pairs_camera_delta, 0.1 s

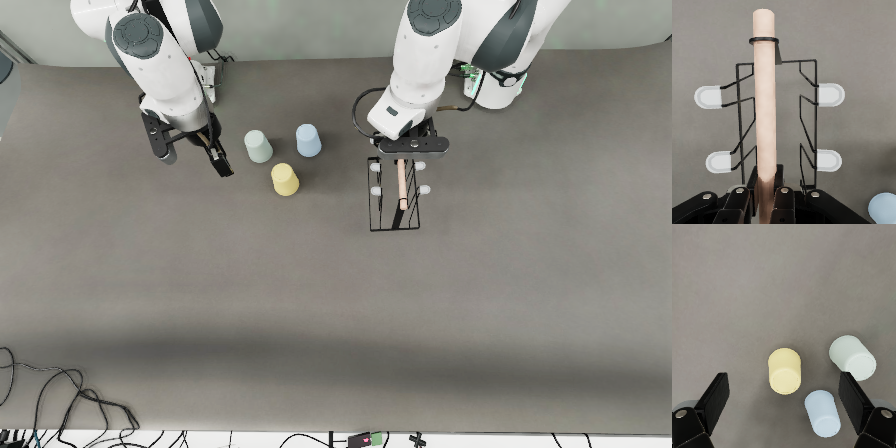R -272 -156 797, 3 32 95, -43 -85 30, 88. L 147 -151 750, 6 36 93, -100 1 5, 16. Camera 936, -4 -34 -94

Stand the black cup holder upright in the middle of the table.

R: position x=+22 y=-6 z=+15 rotation rx=+0.0 ry=+2.7 rz=+4.5 | L: position x=-41 y=+2 z=-2 rotation rx=+1.1 ry=-0.8 rz=+0.1 grip=-15
